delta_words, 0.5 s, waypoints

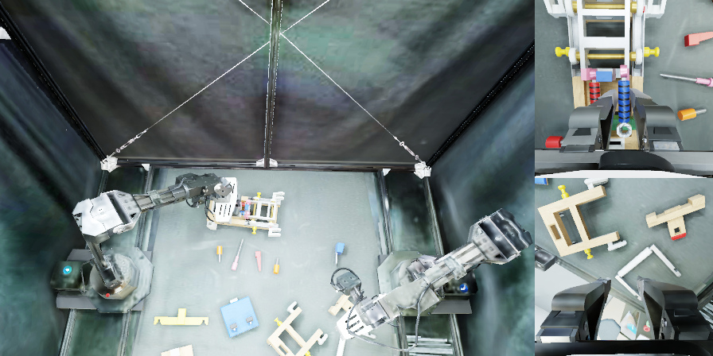R 252 1049 68, -18 98 -10, 87 21 45, 28. L -61 1153 432, 26 97 -4, -11 -2 -99, 13. Camera 1236, 3 90 44, 100 -3 0

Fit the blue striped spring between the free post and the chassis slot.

R down 4 near 3 tipright 1 open 1 L down 1 away 3 tipaway 1 close 13
